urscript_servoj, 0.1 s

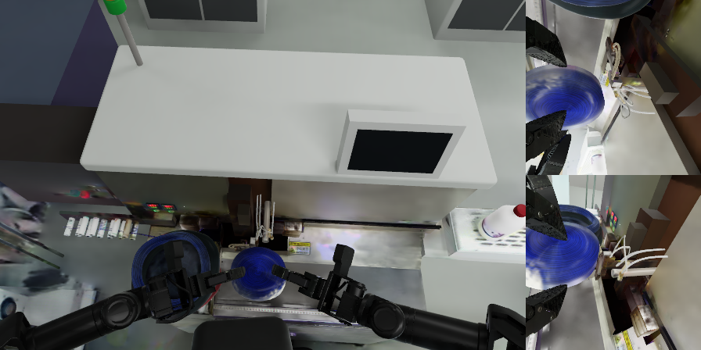R joints -60 -83 101 -145 -126 -10 -20, 322 -89 286, 47 63 -62, -8 -67 -74, 66. L joints -30 72 -62 -140 125 6 30, 321 31 285, 37 -69 -62, -2 -68 73, 65. Camera 75 -40 1342, 47 -1 -88, -2 -100 -1
servoj([-1.0435, -1.4555, 1.7582, -2.5345, -2.1914, -0.1699, -0.3504]) # right
rq_move(77) # right
servoj([-0.5208, 1.2627, -1.0829, -2.4448, 2.1834, 0.1003, 0.5257]) # left
rq_move(80) # left

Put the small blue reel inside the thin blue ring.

servoj([-1.0361, -1.3876, 1.7611, -2.5614, -2.1772, -0.2019, -0.3721]) # right
rq_move(93) # right
servoj([-0.5160, 1.3128, -1.0739, -2.4589, 2.2069, 0.1307, 0.4409]) # left
rq_move(92) # left
